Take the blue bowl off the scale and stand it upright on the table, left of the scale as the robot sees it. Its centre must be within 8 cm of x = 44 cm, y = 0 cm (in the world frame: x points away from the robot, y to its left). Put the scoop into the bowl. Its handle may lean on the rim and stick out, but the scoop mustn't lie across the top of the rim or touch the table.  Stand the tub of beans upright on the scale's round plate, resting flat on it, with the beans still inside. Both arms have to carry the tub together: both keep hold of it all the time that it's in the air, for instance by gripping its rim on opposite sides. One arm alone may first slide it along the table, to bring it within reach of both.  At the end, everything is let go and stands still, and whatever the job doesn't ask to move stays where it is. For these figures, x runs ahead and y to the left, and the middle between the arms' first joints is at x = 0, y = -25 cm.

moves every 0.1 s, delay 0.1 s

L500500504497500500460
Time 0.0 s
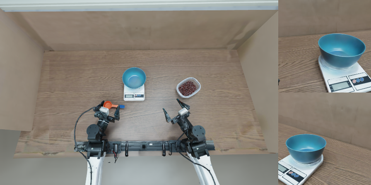C570 R542669302446498584583486554091 L456678305529510595596495471091

L501501508495501500460
L502500519489501501475
L504494527486502502494
L505488538482503503500
L505484544481503503500
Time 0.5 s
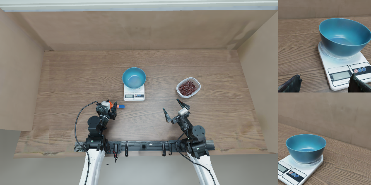C570 R542669302446498584583486554091 L457684311529530591596490473046

L507483548480504503500
L508484549480505503500
L508483550481506503500
L509482552481506503500
L510483553481506503500
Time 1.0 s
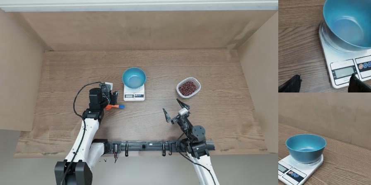C570 R542669302446498584583486554091 L458686328530566569596482476046

L510484554482506502500
L510488552484506502500
L510493551486505502500
L512499545489505501500
L512504540492504501500
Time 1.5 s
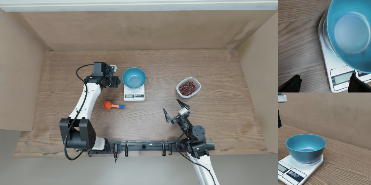C570 R542669302446498584583486554091 L461686345530587540595477479046

L511506530496503501500
L510505523
L507502515
L505499512
L503495512503501500500
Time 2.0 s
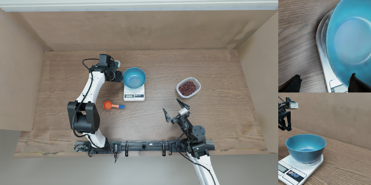C570 R542669302446498584583486554091 L464691353530590532595476479046

L503495511503501500500
L503494511503501500500
L503494510503501500500
L503493510503501500500
L503494509503501500500
L503494509503501500500
L503494509503501500500
L503494509503501500500
L503494509503501500500
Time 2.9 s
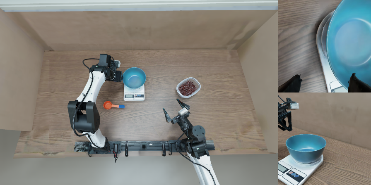C570 R542669302446498584583486554091 L464691353530590532595476479046

L502495508
L502497505
L501498503
L501499502
L501499502
L500499502
L500499502
L500499502
L500499502
L500499502
L500499502
L500499502
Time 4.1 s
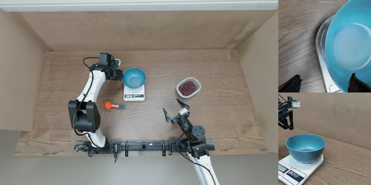C570 R542669302446498584583486554091 L464690355530589533595476478046

hold
hold
hold
L502505503
L505510506
L509520509
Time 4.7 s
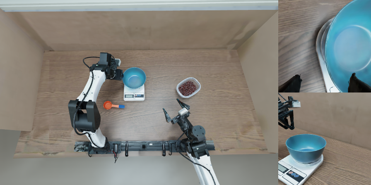C570 R542669302446498584583486554091 L465691356530589534594476477046

L512528511
L511530510
L509531507497498500500
L505524504497497500500
L503519501497497500500
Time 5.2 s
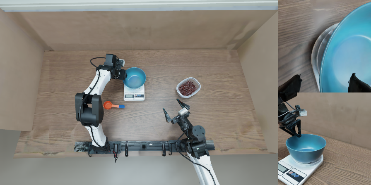C570 R542669302446498584583486554091 L470700362532588535594476474046

L501513499498497501500
L500511498498497501500
L499509497498497501500
L499509495497497501500
L498509494497498501500
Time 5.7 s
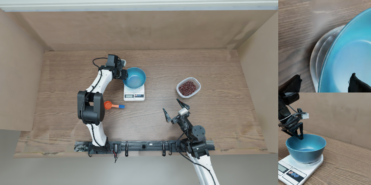C570 R542669302446498584583486554091 L471703364532588536594477475046

L498508494497498500500
L498508494497498500500
L498508494497498500500
L498508494497498501460
L497509494497498501460
L498508494497498501478
L498508494497498500495
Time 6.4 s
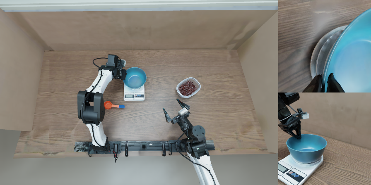C570 R542669302446498584583486554091 L471703364531588536594477475006

L498508494497498500500
L498508494497498500500
L498501494497498500496
L498494494497498500496
L498481495497498501496
L498467497
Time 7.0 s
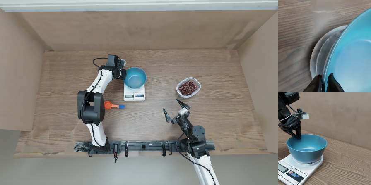C570 R542669302446498584583486554091 L471703363531589534594476476005

L499464501
L501462507505500499496
L502468506505500499496
L502471505505500499496
L501475504505500499496
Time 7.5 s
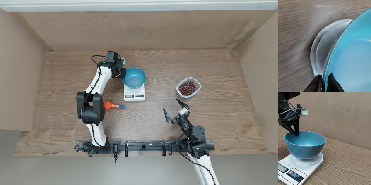C570 R542669302446498584583486554091 L470698361529591530595477478005

L501477503505500499496
L501478503505500499496
L501478503505500499496
L501478503505500499496
L501478503505500499496
L501478503505500499496
L501478503504500499496
L501480502504500499496
L501486502503500499496
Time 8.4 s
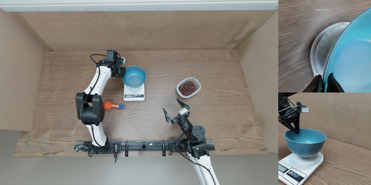C570 R542669302446498584583486554091 L470694362529590532595477478005

L501493500
L501496500
L501496500
L501496500
L501496500
L501496500
L501496500
L501496500
L501496500
L501498500
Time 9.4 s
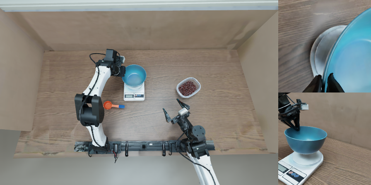C570 R542669302446498584583486554091 L470692362529590533595477477005

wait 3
L493500500
L485500499
L466501497
L446503495
L429506493
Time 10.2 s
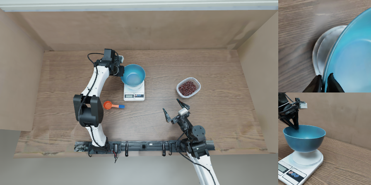C570 R542669302446498584583486554091 L466691363530589534595477478005

L425511489
L428515486498504500496
L431515487499505499496
L436520489499506499496
L440526493499506499496
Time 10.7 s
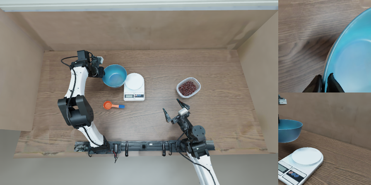C570 R542669302446498584583486554091 L434690360528589536596477482005

L454539497498506499496
L466552496497506498496
L481556496496505498496
L490556494496504497496
L497558489494503496496
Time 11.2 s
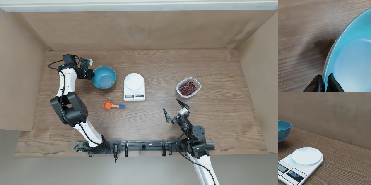C570 R542669302446498584583486554091 L417696362527588540596481478005

L500560486492502495496
L501557485492502495496
L501554486492501495496
L500547486492501495496
L500542485492501496496
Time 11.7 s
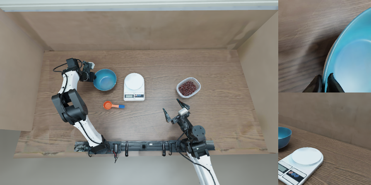C570 R542669302446498584583486554091 L417706362528588540595481476005

L500537485493501496496
L500534485493500496496
L500533485493500496496
L500533485493500496496
L500532485493500496496
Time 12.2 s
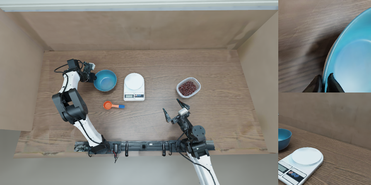C570 R542669302446498584583486554091 L417708362528588539595481476005

L500532485493500496496
L500531485493500496496
L500531486493500496496
L500531486493500496496
L500531486493500496496
L500531486493500496496
L500531486493500496496
L500527487494500496496
L501521490495501498496
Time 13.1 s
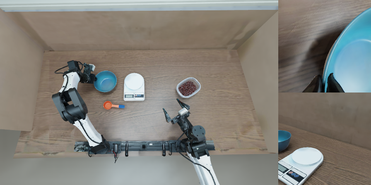C570 R542669302446498584583486554091 L417711361530587538595478476005

L502520490494501500496
L502519491494501501496
L502519491494501501496
L502519491494501501496
L502519491494501501496
L502519491494501501496
L501509495494501501540
L500500500494501501540
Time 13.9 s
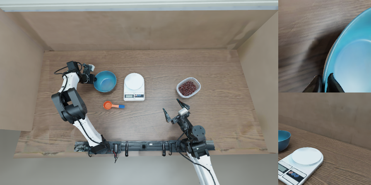C570 R542669302446498584583486554091 L417712360532587538594476477012

L498496504497501502526
L495484515504501504500
L496476514505501504500
L497471511504501503500
L497452511505501504500
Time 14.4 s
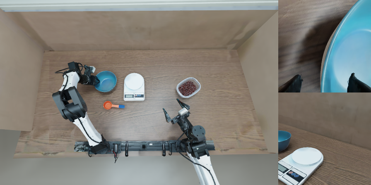C570 R542669302446498584583486554091 L417714358534589530594472479045

L497434512506501504500
L504421505507509507500
L511413497509517511500
L522432483511530515506
L532454474512540519506
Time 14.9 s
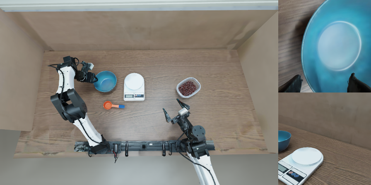C570 R542669302446498584583486554091 L419698354536591522592471473046

L541477462509547520500
L543493452505550520500
L540497450504550520500
L537495451505550520500
L536494453506550520500
